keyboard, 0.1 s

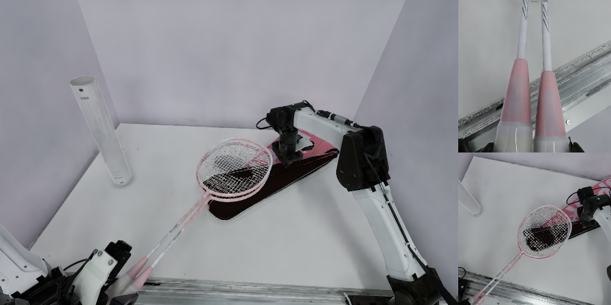R 227 610 632, 16 98 15, -41 -7 91, 2. L -185 479 154, 36 71 60, 85 1 -53, 49. Camera 670, 2 66 75, 100 -2 0

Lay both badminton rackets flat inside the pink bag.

R> x2 L> x42
